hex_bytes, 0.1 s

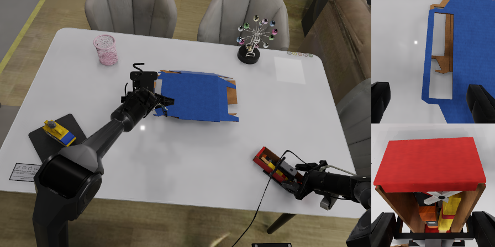R 427 767 271, -40 81 43, -72 2 -69, 69. L -59 688 492, 2 80 61, 100 -2 -1, 74. Camera 814, 8 86 51, 100 -9 0

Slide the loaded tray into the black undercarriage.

8008017F77F78087FF4BF7FD8017FC80080080029F
